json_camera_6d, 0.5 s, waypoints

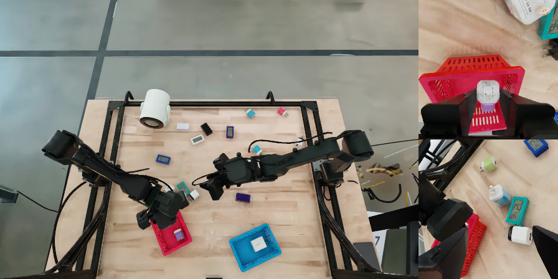R -11 152 896, -83 23 51, 41 -36 84, 54. L -148 291 938, 25 63 74, 89 -45 8, 28. Camera 1027, 0 -43 -91
{"right": {"position": [-0.011, 0.152, 0.896], "rotation": [-0.380, -0.902, -0.206, 0.411, -0.364, 0.836], "gripper": 0.054}, "left": {"position": [-0.148, 0.291, 0.938], "rotation": [-0.388, -0.633, 0.670, 0.887, -0.453, 0.085], "gripper": 0.028}}

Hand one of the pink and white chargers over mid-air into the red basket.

{"right": {"position": [-0.011, 0.152, 0.896], "rotation": [-0.380, -0.902, -0.205, 0.410, -0.363, 0.837], "gripper": 0.054}, "left": {"position": [-0.145, 0.302, 0.954], "rotation": [-0.385, -0.634, 0.671, 0.888, -0.451, 0.083], "gripper": 0.043}}
